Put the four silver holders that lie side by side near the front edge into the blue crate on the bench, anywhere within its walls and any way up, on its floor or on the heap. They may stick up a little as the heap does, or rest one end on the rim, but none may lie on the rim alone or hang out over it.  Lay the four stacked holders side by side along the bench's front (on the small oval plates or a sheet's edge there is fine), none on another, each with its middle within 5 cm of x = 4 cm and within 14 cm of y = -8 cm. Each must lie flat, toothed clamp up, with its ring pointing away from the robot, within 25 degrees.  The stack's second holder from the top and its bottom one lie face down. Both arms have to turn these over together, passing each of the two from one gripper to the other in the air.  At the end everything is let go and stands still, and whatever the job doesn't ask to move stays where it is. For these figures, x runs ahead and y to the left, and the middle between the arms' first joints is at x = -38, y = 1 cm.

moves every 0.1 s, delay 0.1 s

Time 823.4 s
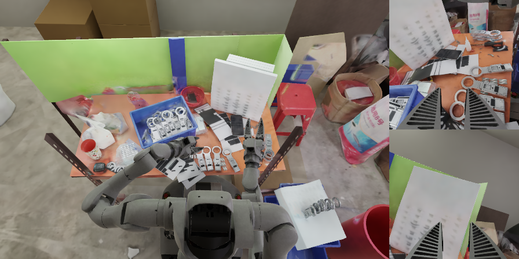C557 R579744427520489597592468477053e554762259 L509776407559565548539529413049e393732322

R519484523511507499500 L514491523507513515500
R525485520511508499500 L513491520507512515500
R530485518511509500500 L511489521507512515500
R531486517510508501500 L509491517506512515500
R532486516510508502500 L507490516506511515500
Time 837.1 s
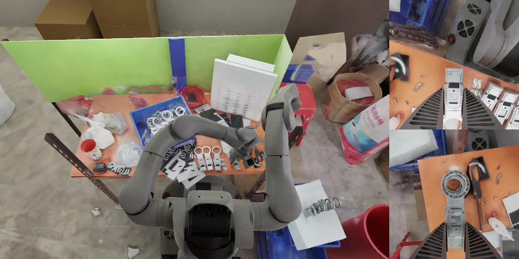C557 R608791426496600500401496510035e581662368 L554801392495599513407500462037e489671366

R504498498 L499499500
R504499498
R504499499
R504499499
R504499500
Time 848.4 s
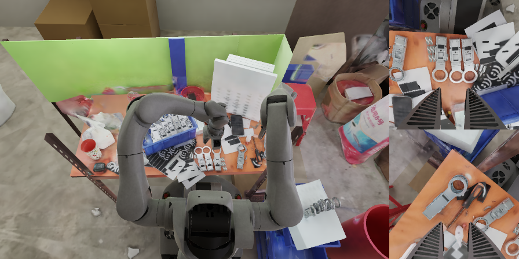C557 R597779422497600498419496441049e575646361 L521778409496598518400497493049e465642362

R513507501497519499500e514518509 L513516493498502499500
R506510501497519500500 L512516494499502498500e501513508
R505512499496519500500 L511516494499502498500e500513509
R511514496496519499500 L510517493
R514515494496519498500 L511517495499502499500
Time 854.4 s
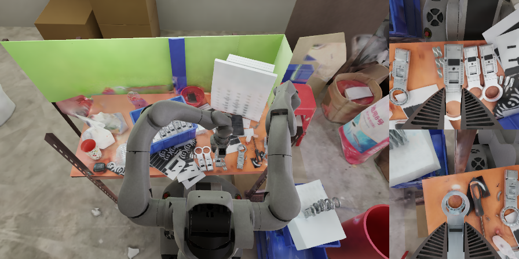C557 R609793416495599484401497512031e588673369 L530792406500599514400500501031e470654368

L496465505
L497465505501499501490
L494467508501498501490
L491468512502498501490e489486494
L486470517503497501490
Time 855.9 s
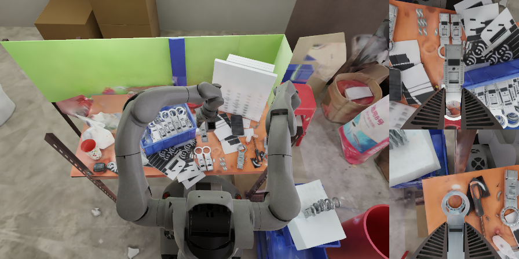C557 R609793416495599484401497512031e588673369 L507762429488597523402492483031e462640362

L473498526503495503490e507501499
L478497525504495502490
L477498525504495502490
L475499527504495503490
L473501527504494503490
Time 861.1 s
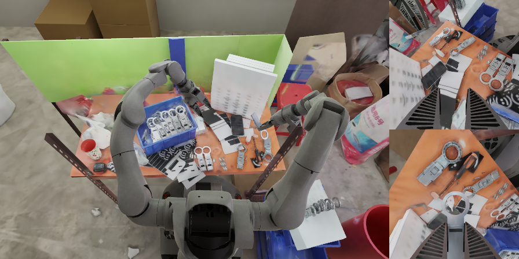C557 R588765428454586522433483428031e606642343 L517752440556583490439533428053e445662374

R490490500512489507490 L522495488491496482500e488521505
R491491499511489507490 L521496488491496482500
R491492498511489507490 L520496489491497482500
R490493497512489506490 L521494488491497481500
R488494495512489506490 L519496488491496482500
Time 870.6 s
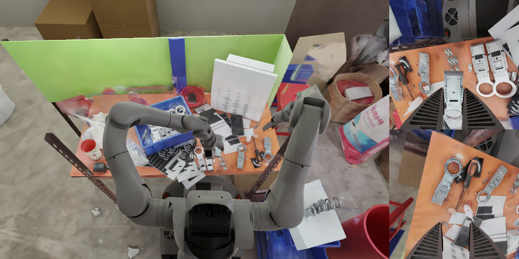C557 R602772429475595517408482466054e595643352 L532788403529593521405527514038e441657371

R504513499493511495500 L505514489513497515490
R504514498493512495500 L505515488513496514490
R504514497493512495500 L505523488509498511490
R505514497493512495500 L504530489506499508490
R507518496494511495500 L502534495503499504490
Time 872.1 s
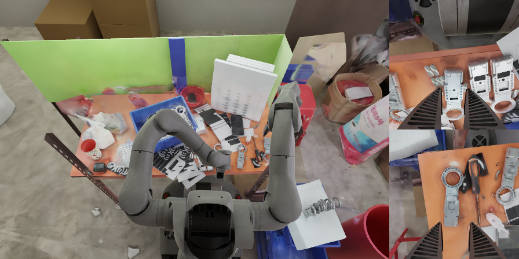C557 R608791428495600502400495508054e587662367 L532808398504590543400500510049e474669373

R506506497498503499500
R505507497499503499500
R506507497e496504502
R506506497499502499500 Le504497498
R503505497 Le504497498
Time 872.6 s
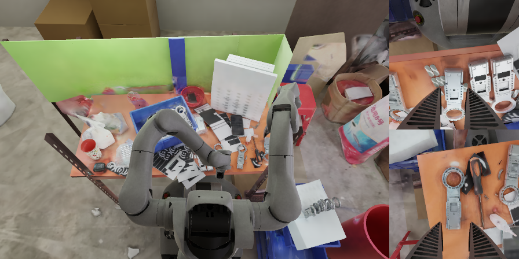C557 R609793428496600501401496511054e587665367 L533808398504590543400500510050e475669373

R504503498
R505501498
R504501498
R504501498
R505501498
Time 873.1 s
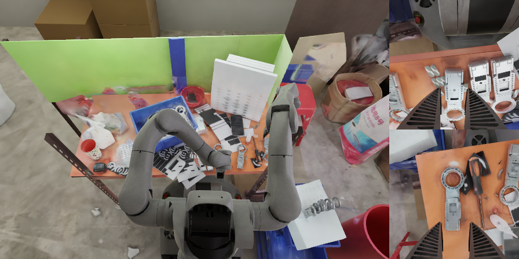C557 R609794428496600500401496512054e586666368 L533808398504590543400500510050e475668372

R503501498
hold
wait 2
L500490500
L500480500
L489482504495496500460
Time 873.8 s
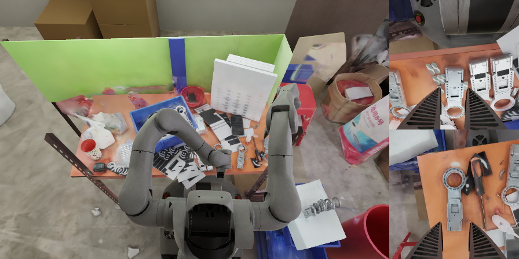C557 R610794427496600500401496512054e586666368 L533804399504590544400500509050e472666372

L477489509490491500460
L472493515490490499470
L472494515491491499494
L472496514492493499500
L473497515493493499500
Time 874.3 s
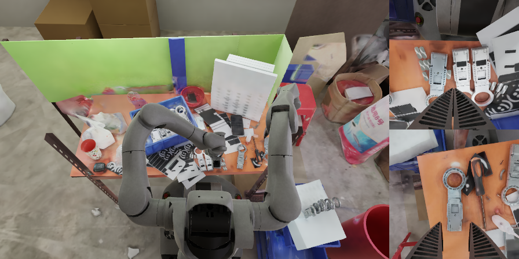C557 R610794427496600500401496512054e586666368 L522801404499595530400501495000e461662374

L472499514493493499500
L472499514493494499500
L471501514493494499500
L471502514493494500500
L478512509495496500500
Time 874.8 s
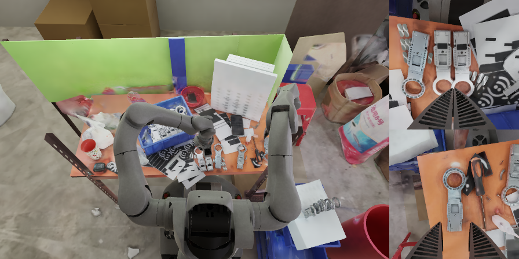C557 R610794427496600500401496512054e586666368 L507801413497598517402500482000e450663375

L485520506496497500500
L493521501
L498519499
L500514498
L500509499
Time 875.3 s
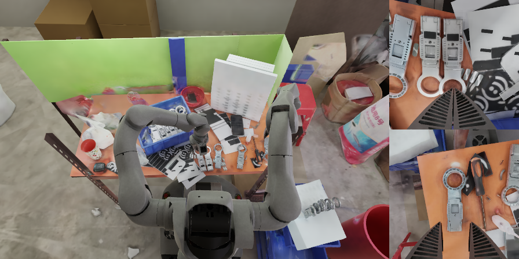C557 R610794427496600500401496512054e586666368 L503809415497599514402500478000e448668376

L494505498
L487502496
L485500495
L487499497
L493491499
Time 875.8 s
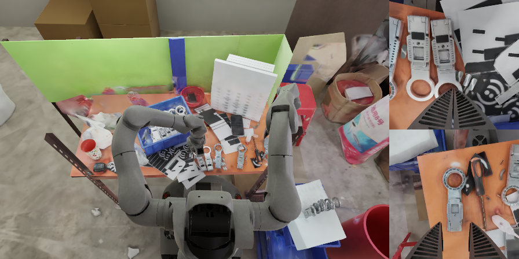C557 R610794427496600500401496512054e586666368 L498811413497599513402499479000e445667376

L499483501
L504477495500499500540e491489495
L506475488500498500540e491487494
L508479482500495500533
L512482480500494500511
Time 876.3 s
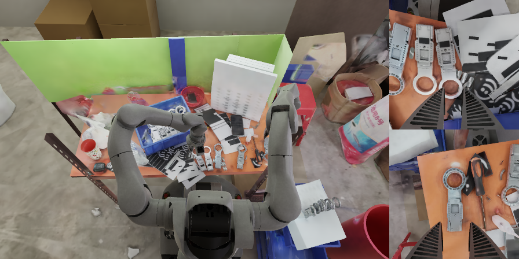C557 R610794427496600500401496512054e586666368 L500801410496599514403500475042e442663374

L510488483500495500500
L506493489500497500500
L504495492
L504496493500499500500e508491498
L504497493500498500500e509491498
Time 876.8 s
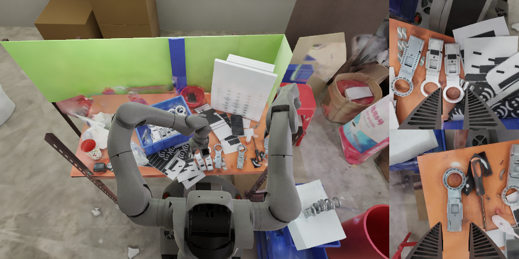C557 R610794427496600500401496512054e586666368 L503797404496599513405500469045e443660373

L504496496
L503497495
L504497495500499500500
L504497495
L502498496
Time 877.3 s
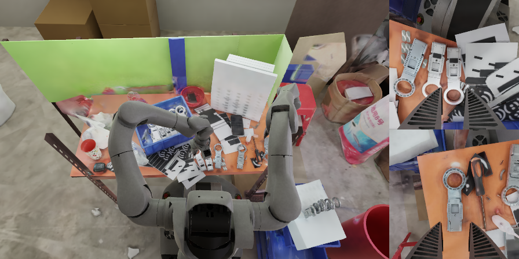C557 R610794427496600500401496512054e586666368 L504796403496599514406500466045e445657372

L500499497
L500500498
L500500498
L500500498
L500500498
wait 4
R500505496500499499500 L498511504
R499509492 L496522508
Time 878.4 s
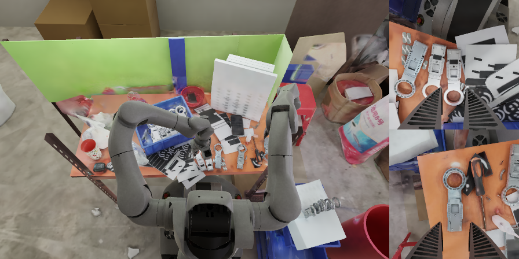C557 R611795426497600499401497512054e586666368 L504797402495599513406500466045e446659373

R497509493501498499500 L497529507
R495509494 L500530502
R493511498 L501523500
R492513501 L500515501
R491515502 L500509503
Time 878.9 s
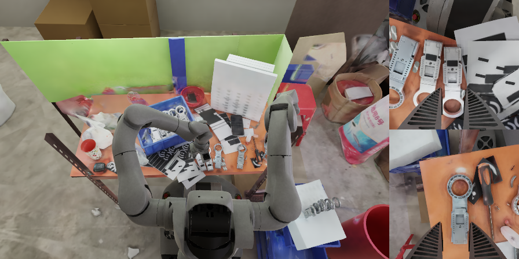C557 R612800422499600500401500511054e584664368 L503808403495599513406500466045e448665375

R490516501 L500507503
R490512503 L500504504
R490508503 L500503503
R490505503500498501460 L500502503501501500460
R490505503500498501460 L500501503501501500460
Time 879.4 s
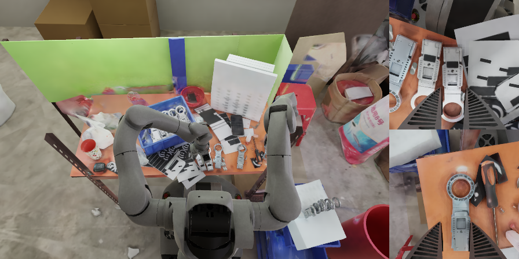C557 R611804422499600500401499511035e585667368 L503810403495599513406500466031e448667376

R492503502500498501465e499505502 L500500503500500500470
R500500500500500500500 L500500500500500500470
R500500500500500500511 L500500500500500500470
R499500500500500500511
R499499501500500500510
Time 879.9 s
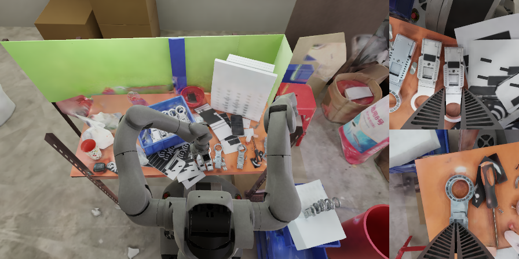C557 R611804422499600499401499512003e585666368 L504810404495599513406500467031e449667376

R498494500
R498494500
R498496502e499497499
R499498502
R499498502
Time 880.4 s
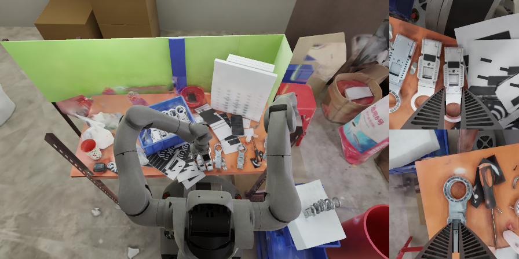C557 R611803421499600499401499512010e584665368 L504810404495599513406500467031e448667376

R498496502500499500540 L500496500
R498493502501499500540 L500492500
R497491505501500500526 L500487500
R497491506501500500508 L500486499
R497493506 L500487498
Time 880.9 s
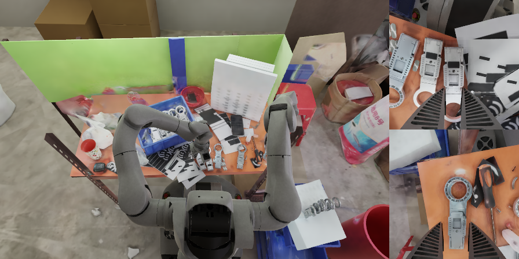C557 R611801421499600499401500512052e584664368 L503807404495599513406500466031e448665375

R498495505 L500492498
R498496504 L501494499
R498497503 L501494498
R498497503 L501493498
R498497503 L500494497
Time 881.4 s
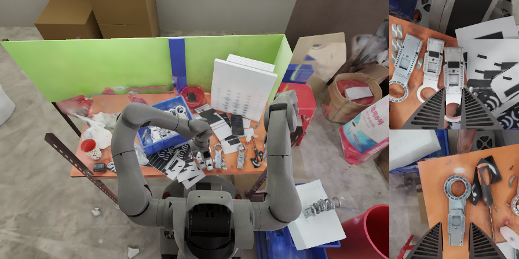C557 R611799422500600499401500512053e584664368 L503803404495599514406500466031e447662374

R499496503 L500494497
R499497502 L501494498
R500498502 L501495498
R500499502 L500497498
R500499500 L500499498
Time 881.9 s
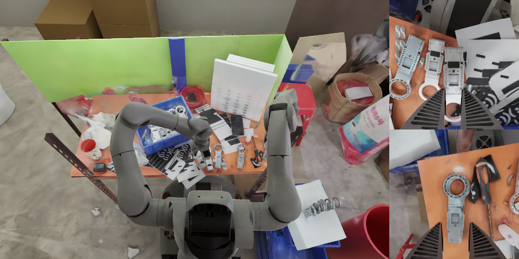C557 R611798423499600500401499512053e584663368 L503801404495599514406500466031e446661374

L501499497
L501500497
L501500498
hold
hold
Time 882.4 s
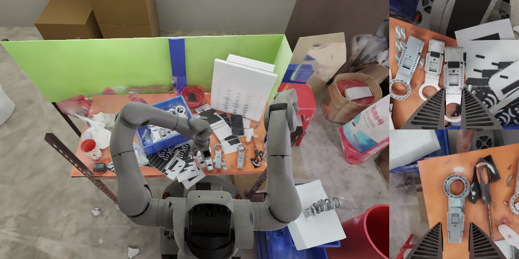C557 R611798423499600500401499512053e584664368 L504800404495599513406500466031e446661374

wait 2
R500508502
R500516503500500501500
R500518500
R499517499
R498512499
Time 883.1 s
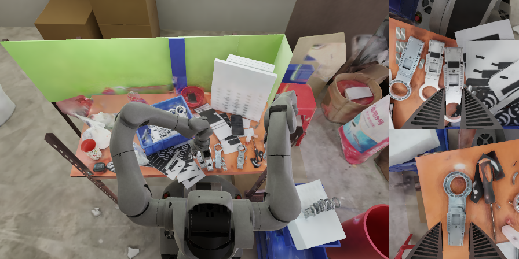C557 R611803424499600500401499512053e585667369 L504800404495599513406500467031e446661374

R498510499
R497506499500500501460
R497504500500500501460
R497503499500500501465
R497503499500500501465
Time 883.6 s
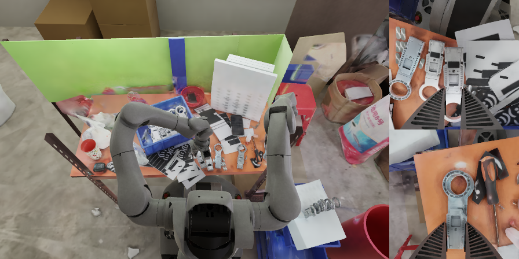C557 R612805424499600500401499512036e585668369 L504800404495599513406500467031e446661374

R496503499500500500465
R496497499
R497491499
R497478500
R497469500
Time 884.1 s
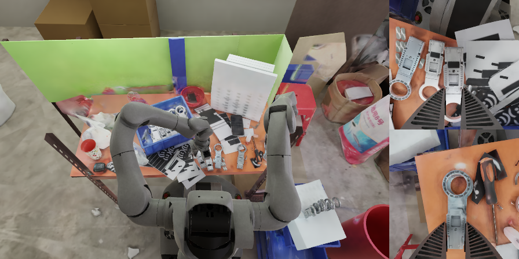C557 R611802424499600500401499511036e585666368 L504800404495599513406500467031e446661374

R498479501
R500493500
R501499498
hold
hold
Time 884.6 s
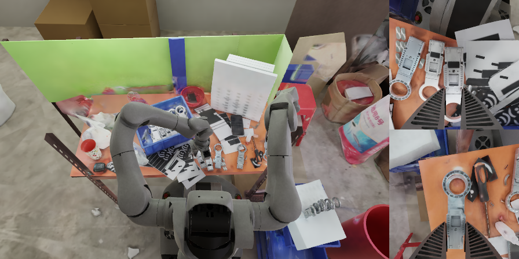C557 R610796424499600500401499511036e584661367 L504800404495599513406500467031e446660373

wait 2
R496492499500492501490 L499490500
R491485499500484501490 L498481501
R483482502501481502490 L497476502
R476483503501480503490 L497476502
R477482503501480503490 L498476502
R477482502501480503490 L498476502
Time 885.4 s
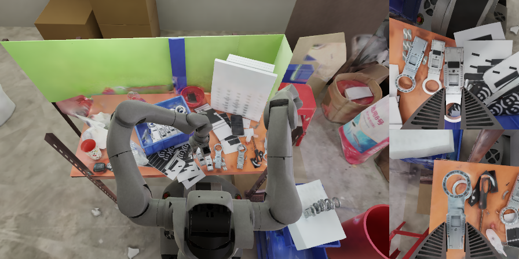C557 R608787422498600499402498480036e580653364 L503790404495599513406500466031e443654371

R476485501502480503490 L497476501
R475488500502480503490 L497476501501499500490e498479488
R475491499502479503490 L496476502e499478487
R474492499502479502490 L496475505
R473494498502480502490 L493477505502500500490
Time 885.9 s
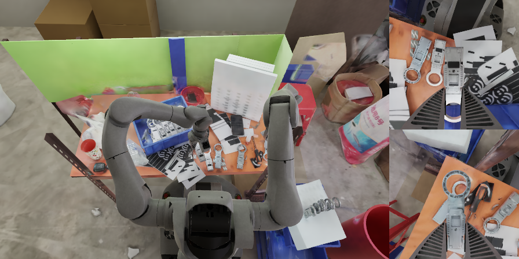C557 R601780421497600500415498447035e577644360 L501778405495599513406500465031e440646366

R474494497502480503490e501486490 L491478506
R475496496502479503490e502487490 L488480506502499500490
R475496497502480503490 L486482508e494483486
R473498496502480503490 L483485508502498499490e495483485
R473498496503479502490 L485483513503498499490
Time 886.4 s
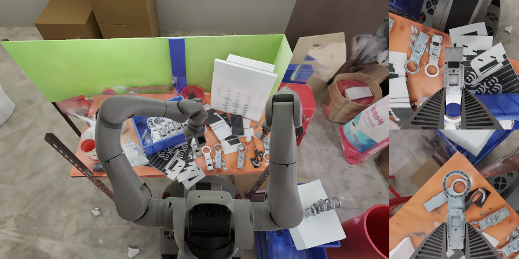C557 R594778418495600501436498423035e576638356 L495770408495599515407501464031e436641361

R473499495503479502490 L484486511503499499490
R473499495502479503490 L481489511502498500490
R473500494502480503490 L480491511503498500490
R472500494503480503490 L479492513503498500490e492492489
R472501494502479503490 L480493512503499499490e493492489
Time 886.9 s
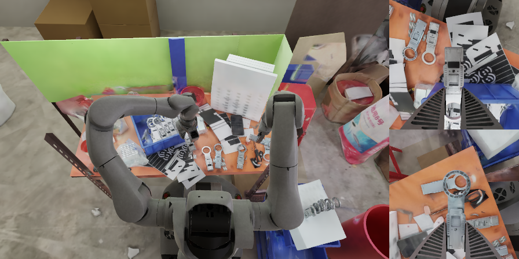C557 R586777414493600503470501405035e574634352 L485765413495598519408503460031e430637356

R472501494502479503490 L482491513503499499490
R472501493502480503490 L481493513503498500490
R471501492502480503490e490497498 L479495513503498500490
R472502493503479503490e490498499 L479496514503498500490
R477502492503480502490 L480496514503498499490
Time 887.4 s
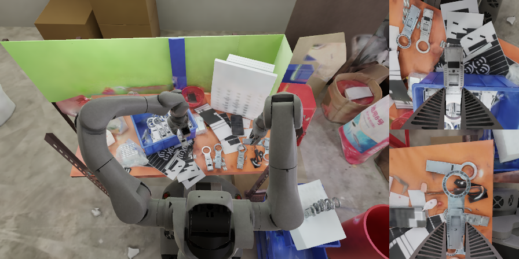C557 R576778411489599504502504400035e572632351 L476763419495597522409505458031e426636353

R480501492502481501490 L480497514503498499490
R480501492502481501490 L479497513503498499490
R478502492502480502490 L479498513503498500490
R476503491502480503490 L480498513503498500490e493499494
R474503492502480503490 L480498514503498499490
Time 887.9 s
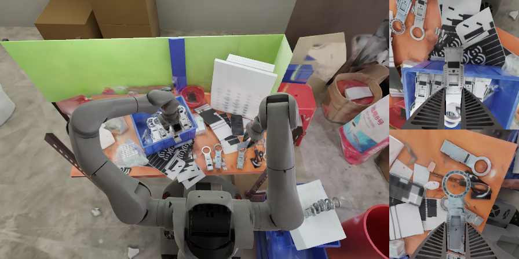C557 R570779407488599504536508407035e569631350 L466762424495597525411507455031e420637350

R473504492502480503490 L480497514504498499490
R473504492502479503490 L479499513503498500490
R474505491502479502490 L480500513503498500490
R474506491502480502490 L479501513503498499490
R475506491502480503490e500502502 L479501513503498499490
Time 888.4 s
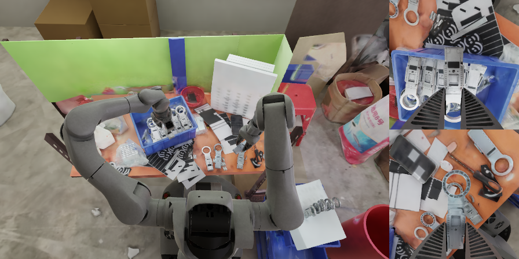C557 R561781403485599503569513428035e567632351 L455763431495595529413510451031e415639348

R476506491502480503490e501502502 L479502513503498500490
R477506494503481502490 L480503513503499500490
R478508494503480502490 L481506512503499500490
R479511491502480502490 L481509511502498499490
R482517491502481502490 L485514508
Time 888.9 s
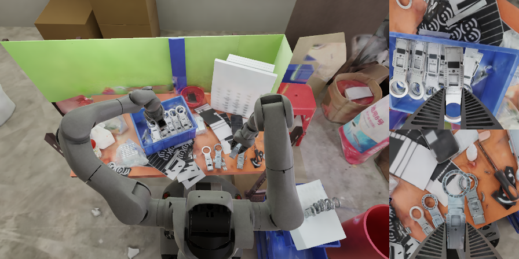C557 R554784400483599502589516458035e565634353 L445765437494594533415513449031e412642348

R485524490503481502490 L488518507502499500490
R487529490502483502490 L493521503
R488529491501486502490e487516513 L497519501
R488524492501490501490e485514510 L499515501
R495521493500495500490 L499512501e497509505
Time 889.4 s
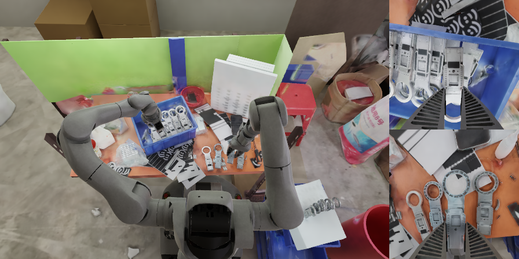C557 R551795398482598502597519482035e564639356 L443773439495594534415514449031e410645350

R496518496 L499511501e497509504
R495515496 L499510500
R495512498e491509506 L499508501
R495510499e490508505 L500505502
R499509499 L500504502
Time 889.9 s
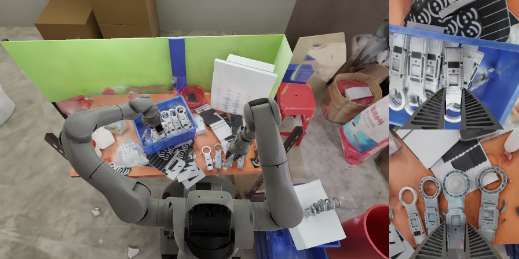C557 R550802397481598501597519485035e561643360 L442778438494594534415513448031e410648352

R498508500 L500504502
R498506500 L500503502
R499505500 L499503502
R499506500 L499504502
R499506500 L499505502
